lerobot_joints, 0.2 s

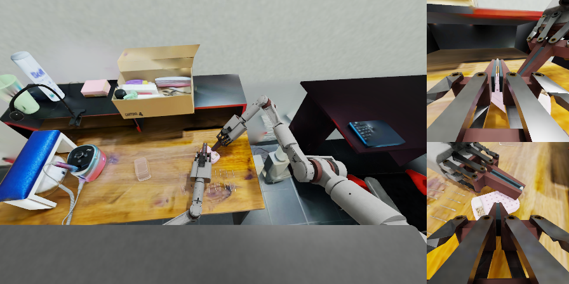R joints 148 -98 -84 -23 33 98 -112, 584 -13 43, -31 63 -71, 90 44 1, 0. L joints -81 -97 146 -73 104 53 -104, 591 33 51, 99 -8 -13, -8 -100 1, 5. Torso joints 624. Base. Head 0 55. Camera 114 -3 765, 58 -1 -82, 0 -100 1
{"right_j1.pos": 147.9, "right_j2.pos": -97.9, "right_j3.pos": -84.3, "right_j4.pos": -23.0, "right_j5.pos": 32.7, "right_j6.pos": 97.9, "right_j7.pos": -111.8, "right_grip.pos": 0, "left_j1.pos": -81.3, "left_j2.pos": -97.4, "left_j3.pos": 145.5, "left_j4.pos": -72.9, "left_j5.pos": 104.0, "left_j6.pos": 53.2, "left_j7.pos": -104.3, "left_grip.pos": 6, "t1.pos": 624.5, "forward.pos": 0.0, "left.pos": 0.0, "turn_left.pos": 0.0, "pan.pos": 0.0, "tilt.pos": 54.9}

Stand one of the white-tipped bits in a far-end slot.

{"right_j1.pos": 147.6, "right_j2.pos": -98.0, "right_j3.pos": -84.7, "right_j4.pos": -23.5, "right_j5.pos": 32.3, "right_j6.pos": 97.9, "right_j7.pos": -111.7, "right_grip.pos": 0, "left_j1.pos": -81.3, "left_j2.pos": -97.4, "left_j3.pos": 145.5, "left_j4.pos": -72.8, "left_j5.pos": 104.0, "left_j6.pos": 53.2, "left_j7.pos": -104.3, "left_grip.pos": 4, "t1.pos": 624.5, "forward.pos": -0.1, "left.pos": 0.0, "turn_left.pos": 0.0, "pan.pos": 0.0, "tilt.pos": 54.8}
